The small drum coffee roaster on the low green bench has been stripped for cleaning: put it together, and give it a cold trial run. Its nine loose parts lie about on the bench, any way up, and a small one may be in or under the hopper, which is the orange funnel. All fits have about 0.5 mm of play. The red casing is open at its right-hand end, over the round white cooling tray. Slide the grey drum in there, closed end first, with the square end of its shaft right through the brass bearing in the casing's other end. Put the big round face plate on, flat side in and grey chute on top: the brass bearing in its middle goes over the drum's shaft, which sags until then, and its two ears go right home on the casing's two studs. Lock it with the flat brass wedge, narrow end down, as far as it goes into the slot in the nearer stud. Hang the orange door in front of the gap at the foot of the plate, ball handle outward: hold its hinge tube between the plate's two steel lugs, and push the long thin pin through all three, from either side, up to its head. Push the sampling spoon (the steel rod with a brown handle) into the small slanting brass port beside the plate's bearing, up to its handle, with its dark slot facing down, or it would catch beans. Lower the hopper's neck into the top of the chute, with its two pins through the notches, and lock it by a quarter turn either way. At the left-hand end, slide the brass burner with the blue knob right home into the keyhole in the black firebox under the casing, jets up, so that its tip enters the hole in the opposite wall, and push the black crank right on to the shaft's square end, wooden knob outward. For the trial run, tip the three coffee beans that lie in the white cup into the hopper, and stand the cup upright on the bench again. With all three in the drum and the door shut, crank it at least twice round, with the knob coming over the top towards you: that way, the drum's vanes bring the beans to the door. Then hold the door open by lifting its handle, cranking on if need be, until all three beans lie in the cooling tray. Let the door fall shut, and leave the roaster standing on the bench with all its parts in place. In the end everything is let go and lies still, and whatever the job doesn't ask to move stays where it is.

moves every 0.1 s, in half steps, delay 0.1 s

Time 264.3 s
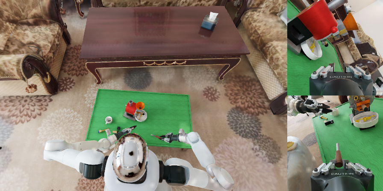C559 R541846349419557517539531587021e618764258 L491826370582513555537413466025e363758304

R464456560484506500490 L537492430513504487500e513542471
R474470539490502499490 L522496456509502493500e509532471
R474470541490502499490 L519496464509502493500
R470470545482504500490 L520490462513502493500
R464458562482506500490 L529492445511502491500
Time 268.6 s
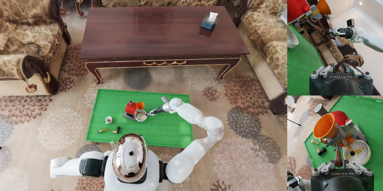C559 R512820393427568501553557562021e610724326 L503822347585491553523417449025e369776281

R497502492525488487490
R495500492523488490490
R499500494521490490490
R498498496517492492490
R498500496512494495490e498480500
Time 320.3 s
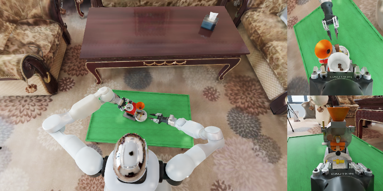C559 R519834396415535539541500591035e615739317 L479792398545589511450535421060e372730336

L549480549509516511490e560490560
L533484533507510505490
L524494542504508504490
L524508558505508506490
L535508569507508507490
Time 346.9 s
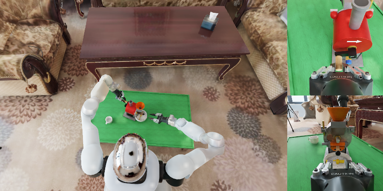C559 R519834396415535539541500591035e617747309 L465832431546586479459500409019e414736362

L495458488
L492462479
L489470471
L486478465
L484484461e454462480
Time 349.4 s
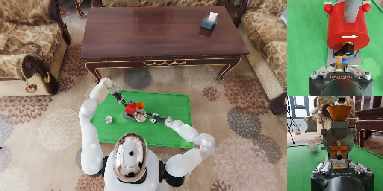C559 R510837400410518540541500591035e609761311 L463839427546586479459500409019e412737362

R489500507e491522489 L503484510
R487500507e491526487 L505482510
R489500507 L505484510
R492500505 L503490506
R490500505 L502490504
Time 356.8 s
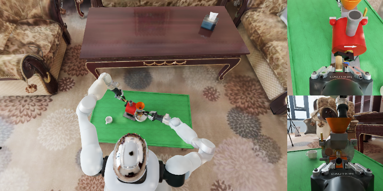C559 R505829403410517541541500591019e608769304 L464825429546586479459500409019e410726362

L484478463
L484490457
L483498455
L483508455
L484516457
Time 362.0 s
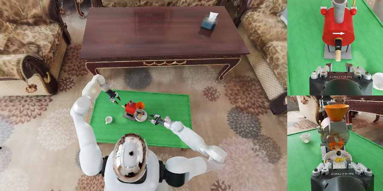C559 R517833394428548550559503581033e619759289 L451827426546586479459499409040e404725360

R499474472483518476500
R497474472483518476500
R487478473486522481500
R480480476491528487500
R467490471493532495500
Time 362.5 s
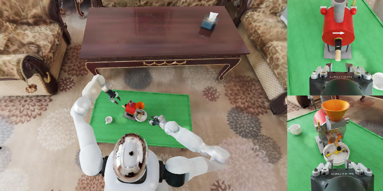C559 R518829388452569554575500566033e620757289 L451828426546586479459499409040e404725360

R463494472498534500500
R463500470498534502500e467548515
R463502472498536502500e460550526
R464500478500534500500 Le506490503
R462502480498528502500 Le506488503
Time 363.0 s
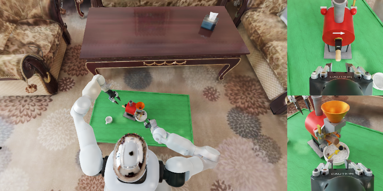C559 R511828384474570566593499538033e612770293 L451828426546586479459499409040e404725360

R472504483498520502500
R481502490498516502500e469522527
R483502492498516500500e471514531
R483502496500516498500
R485504493500514500500
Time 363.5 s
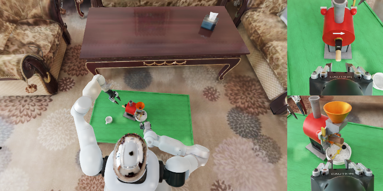C559 R505827381486570570598500520033e601780298 L451828426546586479459499409040e405724361

R487506493500514500500
R489506493500514500500
R491506493498508500500
R498506496
R502506498
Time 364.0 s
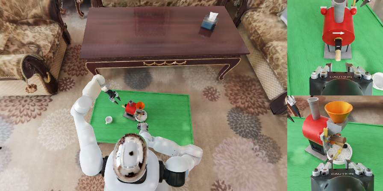C559 R502827380492570571599501510033e593786300 L451828426546586479459499409040e405724361

R504504500
R504504500
R504504500
R504502500
hold
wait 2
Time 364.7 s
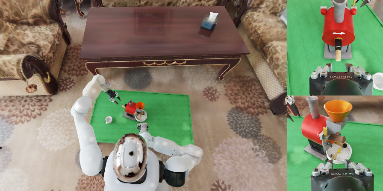C559 R502828380493570571600500510033e594785300 L451828426546586479459499409040e405724361

hold
R506500501500490500500
R515500505500480500500
R531498509502470500500
R533496511502464500500
R542496516502462498500e586400491
R538496516500462498500e574398493
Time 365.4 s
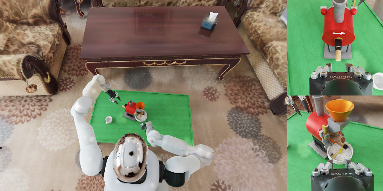C559 R506828381475570566594502534033e608772297 L451828426546586479459499409040e405724361

R544498522502462496500
R541500524502462498500
R541502526502464498500
R539502530502464498500
R537504530500464498500
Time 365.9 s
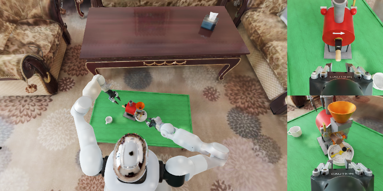C559 R514828385452570553576501565033e621753295 L451828426546586479459499409040e405724361

R538502534502464498500e508456521
R534502537502464498500e501466530
R532502537502470496500
R521502532502480498500
R512502523502482500500
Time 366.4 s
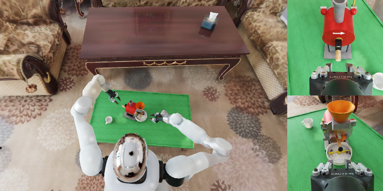C559 R520828392439570536552501586033e622745299 L451828426546586479459499409040e405724361

R510502517500482500500
R512500519500484498500
R510500519502486498500
R505502514502492500500
R505502512500490500500
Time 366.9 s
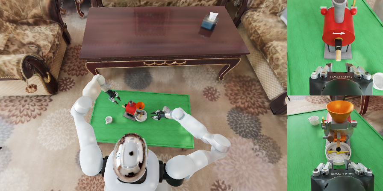C559 R522828395435571528539500592033e620744304 L451828426546586479459499409040e405724361

R505502510500486500500
R505500514502492500500
R505502508
hold
hold
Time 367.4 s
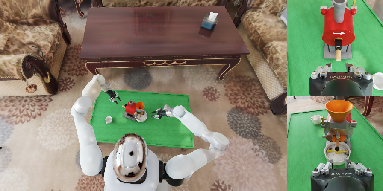C559 R523828397433570523533500594033e619744307 L451828426546586479459499409040e405724361

hold
hold
hold
hold
hold
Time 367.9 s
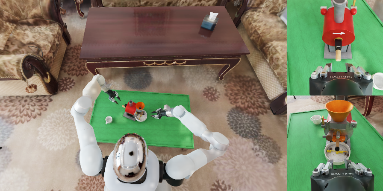C559 R523828397433570523533500594033e619744307 L451828426546586479459499409040e405724361

hold
hold
hold
hold
hold
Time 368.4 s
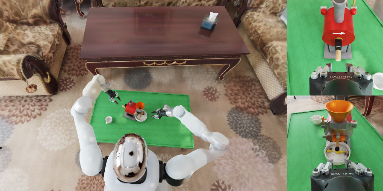C559 R523828397433570523533500594033e619744307 L451828426546586479459499409040e405724361

done
